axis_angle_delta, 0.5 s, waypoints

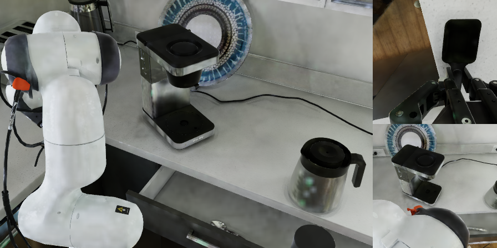R -187 531 34, -2 -1 -100, -70 71 1, 19. Camera 193 -501 909, 4 78 -63, 100 -5 0

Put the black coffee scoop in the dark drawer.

position: 19.6 -10.3 2.2; rotation: 0.00 -0.04 -1.00 31.2; gripper: 0.0
